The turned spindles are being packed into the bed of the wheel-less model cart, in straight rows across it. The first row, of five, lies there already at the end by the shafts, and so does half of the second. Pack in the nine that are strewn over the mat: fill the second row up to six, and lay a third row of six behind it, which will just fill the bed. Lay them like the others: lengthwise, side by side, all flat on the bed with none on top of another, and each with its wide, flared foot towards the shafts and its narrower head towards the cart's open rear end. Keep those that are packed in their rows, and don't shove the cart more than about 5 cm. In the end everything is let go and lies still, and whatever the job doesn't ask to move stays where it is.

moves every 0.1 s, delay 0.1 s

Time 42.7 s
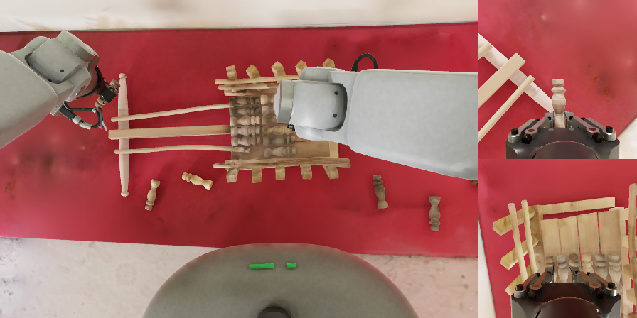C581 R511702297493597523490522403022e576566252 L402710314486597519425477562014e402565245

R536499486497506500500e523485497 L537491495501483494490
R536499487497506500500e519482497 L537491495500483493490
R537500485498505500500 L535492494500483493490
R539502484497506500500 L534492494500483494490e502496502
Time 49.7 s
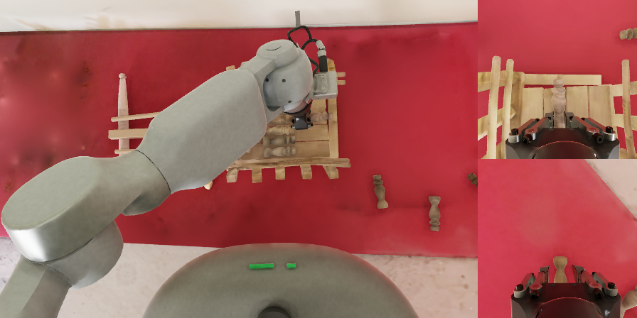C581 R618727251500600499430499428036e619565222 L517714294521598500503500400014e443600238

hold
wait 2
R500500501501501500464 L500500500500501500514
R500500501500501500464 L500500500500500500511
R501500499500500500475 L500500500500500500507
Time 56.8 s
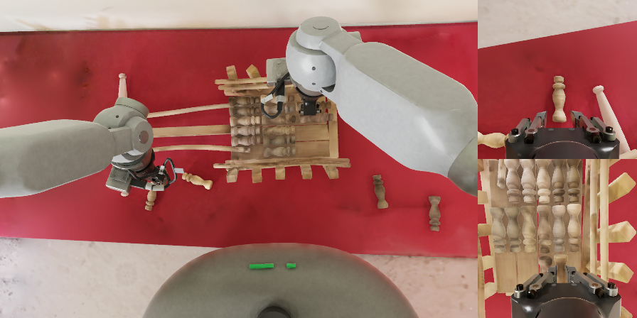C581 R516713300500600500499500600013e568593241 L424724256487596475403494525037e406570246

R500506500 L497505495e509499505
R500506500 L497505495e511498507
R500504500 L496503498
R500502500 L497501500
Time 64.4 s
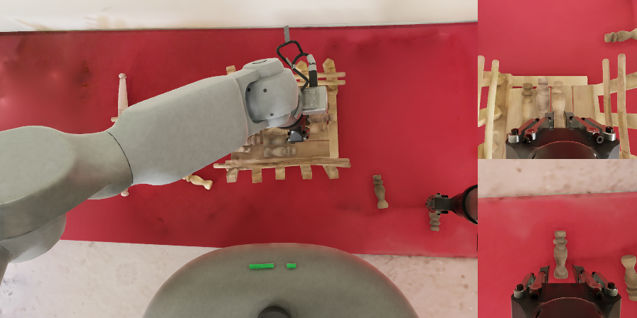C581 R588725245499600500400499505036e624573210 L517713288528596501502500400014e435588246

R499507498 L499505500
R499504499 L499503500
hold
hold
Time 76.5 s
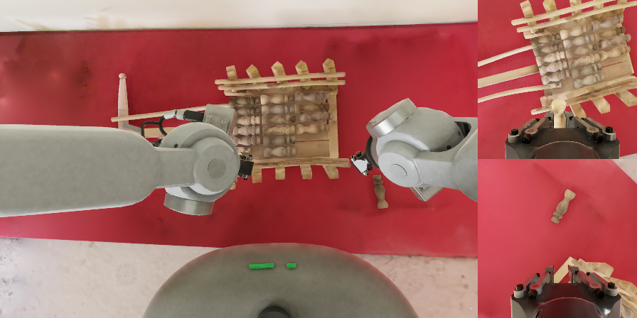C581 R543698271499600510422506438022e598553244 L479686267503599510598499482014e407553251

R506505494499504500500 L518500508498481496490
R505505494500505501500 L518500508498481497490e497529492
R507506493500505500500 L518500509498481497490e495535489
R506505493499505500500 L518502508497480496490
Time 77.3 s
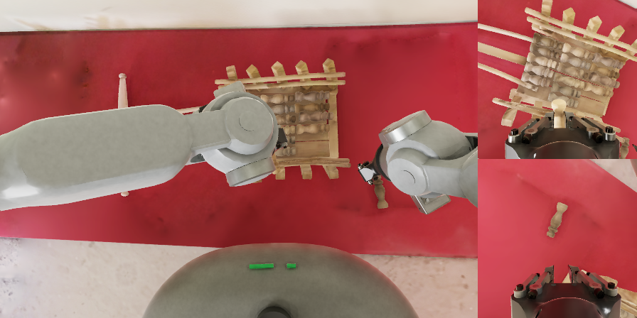C581 R547702266499600507414503448022e601555242 L495685274508599508592489537014e409572247

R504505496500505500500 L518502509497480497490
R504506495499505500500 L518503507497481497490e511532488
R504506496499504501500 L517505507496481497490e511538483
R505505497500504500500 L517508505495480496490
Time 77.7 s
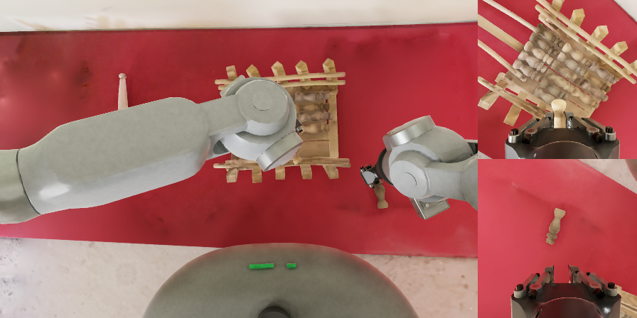C581 R549705264500600506411502454022e602557241 L502686277511599506578488562014e413583243

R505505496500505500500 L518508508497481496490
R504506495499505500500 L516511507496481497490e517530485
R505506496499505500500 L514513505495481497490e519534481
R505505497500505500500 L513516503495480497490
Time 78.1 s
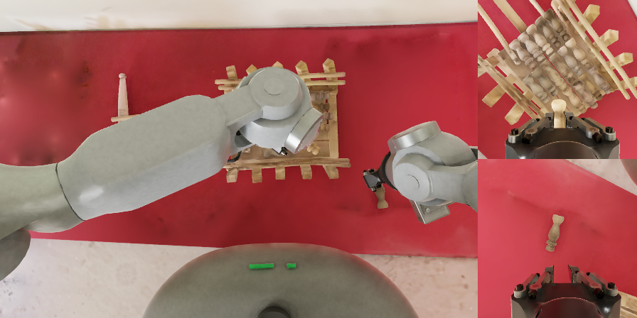C581 R551707261500600505409502459022e603559240 L510690280514599504557488581014e419595237

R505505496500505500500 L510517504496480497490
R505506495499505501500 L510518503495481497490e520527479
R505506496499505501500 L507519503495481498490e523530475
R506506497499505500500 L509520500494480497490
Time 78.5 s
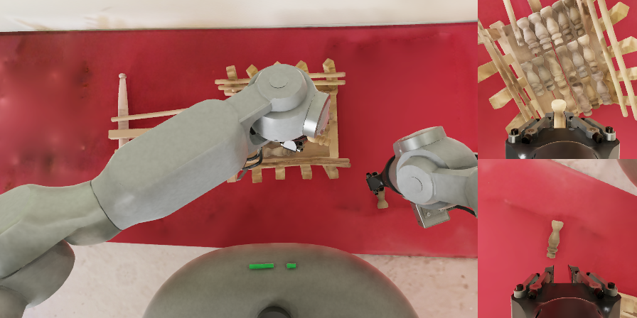C581 R553709259500600503406501465022e604561239 L514696282517598503532491594014e427605231

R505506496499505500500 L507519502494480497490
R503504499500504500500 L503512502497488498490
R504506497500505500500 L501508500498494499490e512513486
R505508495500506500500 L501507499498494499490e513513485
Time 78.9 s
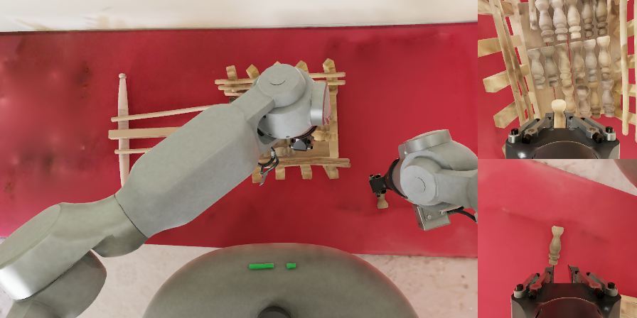C581 R554711257499600502404500471022e605562238 L516702283519598502511496599014e433611225

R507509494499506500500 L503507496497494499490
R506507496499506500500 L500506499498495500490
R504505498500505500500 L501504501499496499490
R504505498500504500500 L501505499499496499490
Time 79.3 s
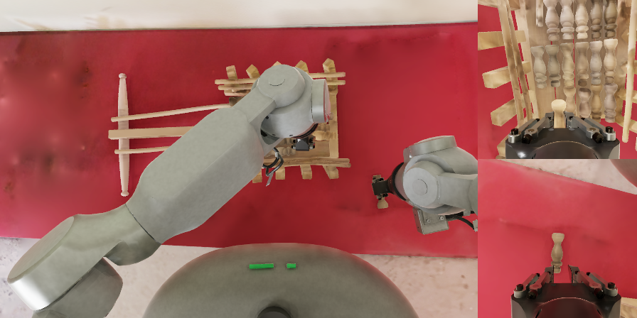C581 R556715255499600501402500479022e606565236 L517704283520598501504498600014e437614221

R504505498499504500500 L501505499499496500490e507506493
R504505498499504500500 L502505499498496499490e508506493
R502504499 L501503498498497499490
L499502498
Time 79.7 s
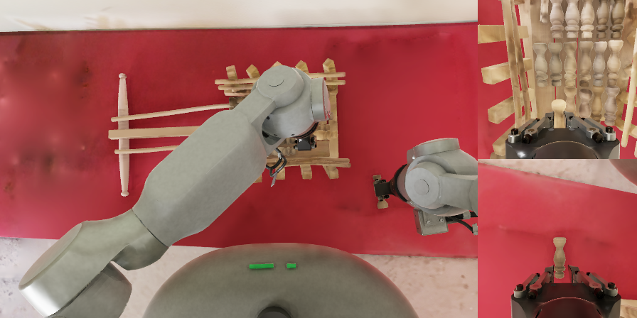C581 R558717254500600500401500483022e606566236 L518706283521598501498500600014e439616219

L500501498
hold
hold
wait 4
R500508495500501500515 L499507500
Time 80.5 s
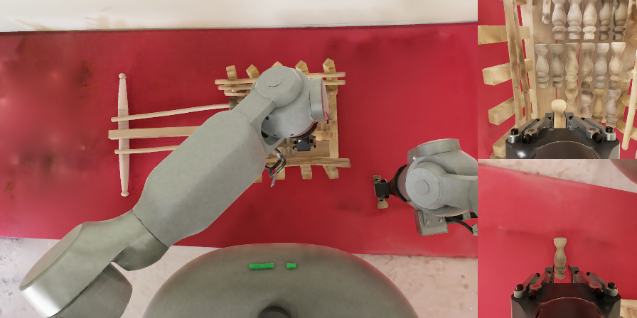C581 R558717254500600500401499484022e606567235 L517706283521598500498500600014e439616219

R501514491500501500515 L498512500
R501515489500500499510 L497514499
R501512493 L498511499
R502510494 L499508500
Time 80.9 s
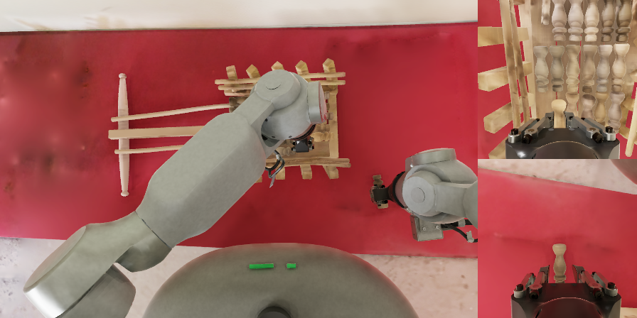C581 R558722251500600500401500486036e605570235 L517710282521598500498500600014e440616218

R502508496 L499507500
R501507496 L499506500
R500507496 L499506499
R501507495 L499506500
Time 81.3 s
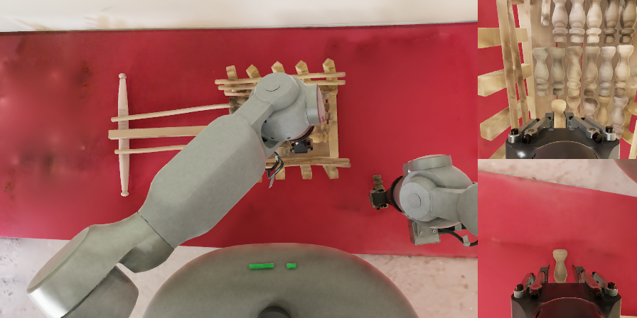C581 R558725249500600500401500486036e604572235 L516713282521598500498500600014e441617218

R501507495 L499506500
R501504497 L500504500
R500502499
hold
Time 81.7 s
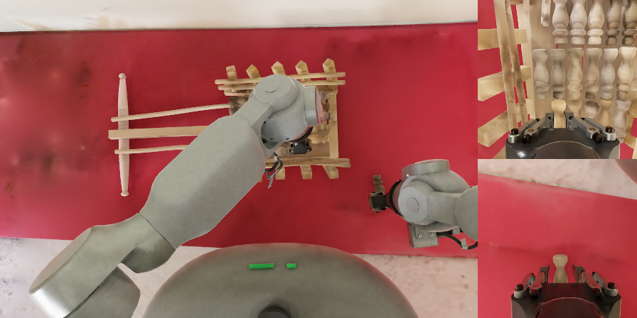C581 R559727248500600500401500486036e604573234 L516714282521598500498500600014e441617218

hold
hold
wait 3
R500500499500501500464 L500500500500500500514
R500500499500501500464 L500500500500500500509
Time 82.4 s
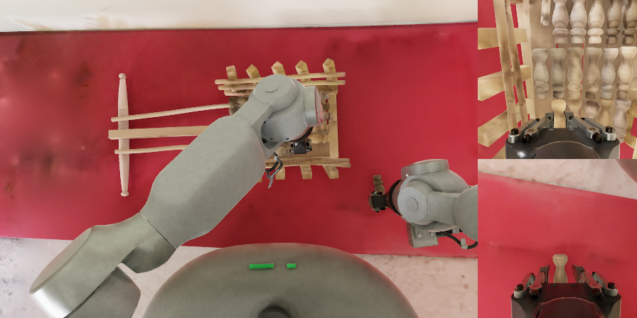C581 R558727248500600500401500485030e603573235 L516715282521598500498500600014e441617218

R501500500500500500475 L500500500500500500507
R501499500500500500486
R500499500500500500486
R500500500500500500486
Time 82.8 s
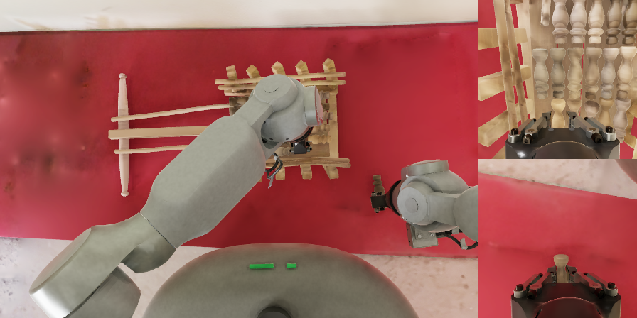C581 R558727248500600500401500485014e604573235 L516715282521598500498500600022e441617218

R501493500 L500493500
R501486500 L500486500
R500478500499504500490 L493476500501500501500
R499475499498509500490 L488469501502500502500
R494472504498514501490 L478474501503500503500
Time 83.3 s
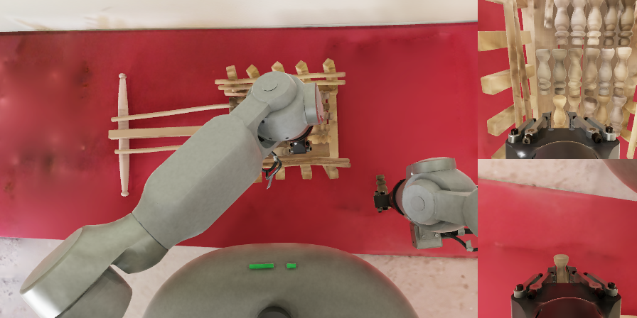C581 R559721248501600499401501490014e606569234 L515708282520598500497500600022e437616217

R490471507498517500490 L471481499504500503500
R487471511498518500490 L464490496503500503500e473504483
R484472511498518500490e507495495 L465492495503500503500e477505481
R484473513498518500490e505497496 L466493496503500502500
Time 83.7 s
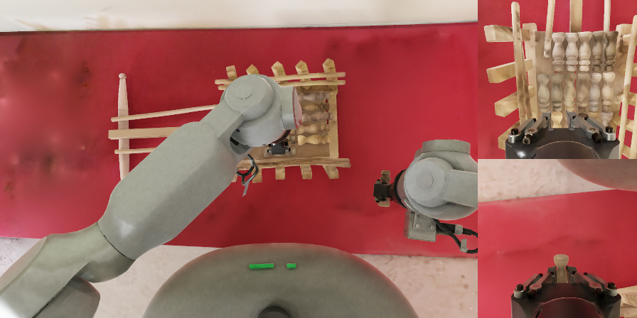C581 R556709250501600495401501514014e610565233 L503702282516599505497495600022e427616215

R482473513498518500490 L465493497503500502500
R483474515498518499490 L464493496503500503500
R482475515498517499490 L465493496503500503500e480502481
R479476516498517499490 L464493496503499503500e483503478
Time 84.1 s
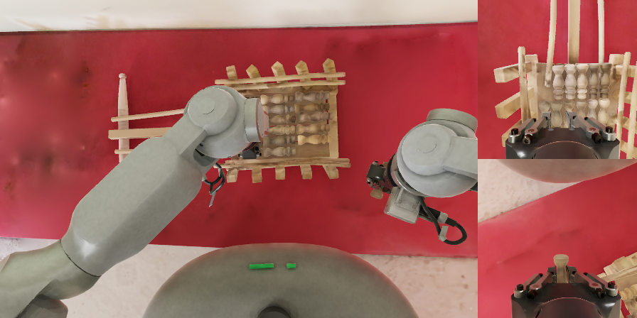C581 R550699254500600490409504540014e610563233 L488699281512599509497491600022e416616209

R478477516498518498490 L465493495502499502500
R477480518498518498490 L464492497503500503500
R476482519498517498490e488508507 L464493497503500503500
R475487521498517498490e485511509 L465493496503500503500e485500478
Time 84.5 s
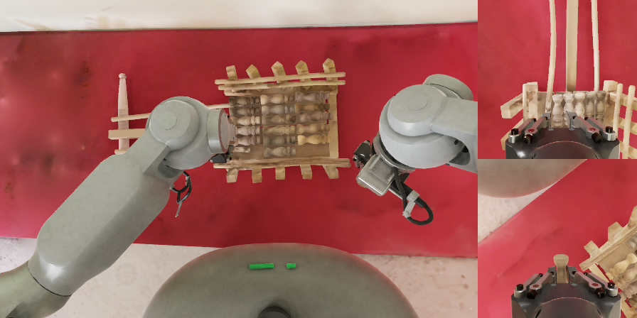C581 R543690260501599486423510563014e607563236 L474697280509599513497487599022e408616202

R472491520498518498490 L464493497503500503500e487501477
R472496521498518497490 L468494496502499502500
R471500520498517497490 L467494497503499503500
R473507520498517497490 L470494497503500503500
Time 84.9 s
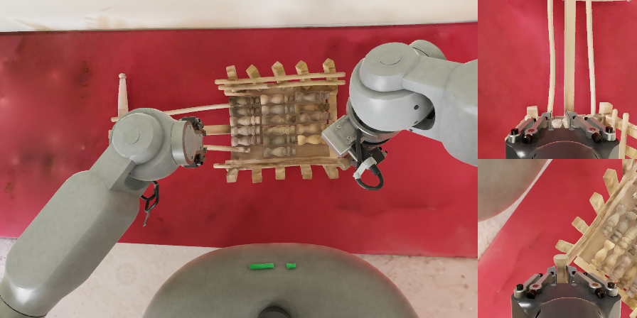C581 R533687267501598482442515580014e599568240 L460694279505598517497483598022e401615194

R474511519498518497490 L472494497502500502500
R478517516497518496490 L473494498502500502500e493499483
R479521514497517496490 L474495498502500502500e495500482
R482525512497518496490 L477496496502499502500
